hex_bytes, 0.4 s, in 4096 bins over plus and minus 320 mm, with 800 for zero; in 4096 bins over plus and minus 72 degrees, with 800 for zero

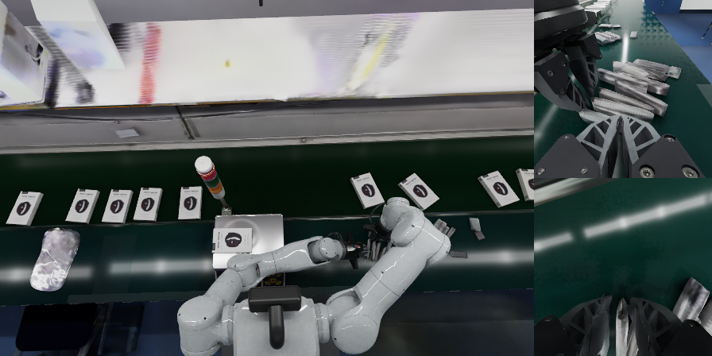R 459 1244 257, -4 98 -17, 97 0 -25, 22. L 413 1228 207, 86 50 7, 8 0 -100, 0. Camera 1267, -1 91 41, 100 2 0

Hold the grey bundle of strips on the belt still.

7CD7FE808800800800BBB7E5803811800800800FFF
